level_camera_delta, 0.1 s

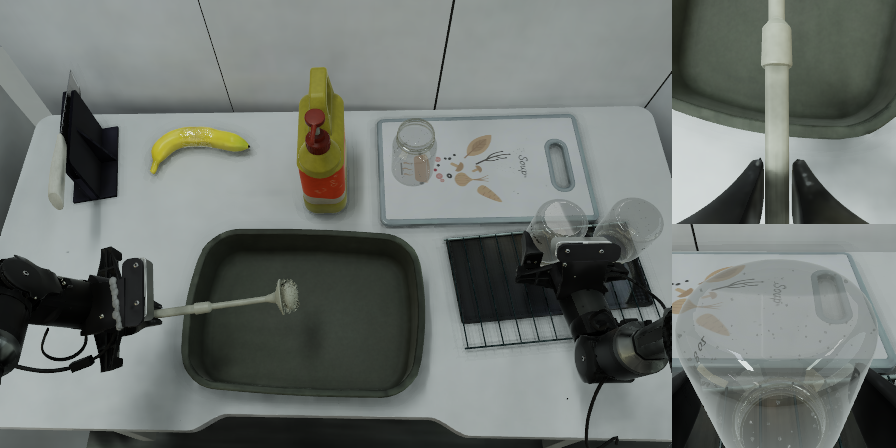R 297 792 374, -1 38 92, 100 0 2, 76. L -290 731 245, 35 91 19, 12 16 -98, 15. Camera 869, -4 89 46, 100 5 0

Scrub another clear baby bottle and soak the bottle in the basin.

R499495505502500500479 L500500500500500500485
